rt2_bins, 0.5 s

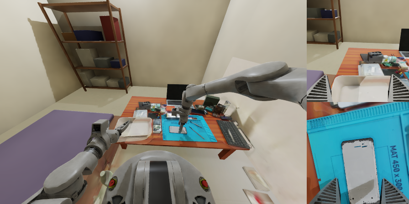R 527 -209 45, -1 0 -100, 98 -22 -1, 83. L 404 248 262, 93 0 -37, 0 -100 1, 119. Base. Camera 39 25 689, 81 0 -59, 0 -100 0

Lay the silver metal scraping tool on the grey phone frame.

0 123 74 141 127 126 64 117 128 128 128 128 128 128 3 128 128 128
